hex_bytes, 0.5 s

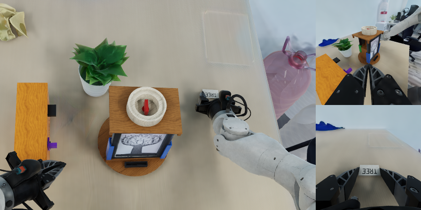R 404 1162 672, -4 53 85, 100 0 4, 55. L -52 938 318, 66 50 56, 65 0 -76, 0. Camera 1170, 17 87 47, 98 -19 0

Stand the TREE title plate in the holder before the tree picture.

91E7EF4288058115D0D1F800800800800800800FFF
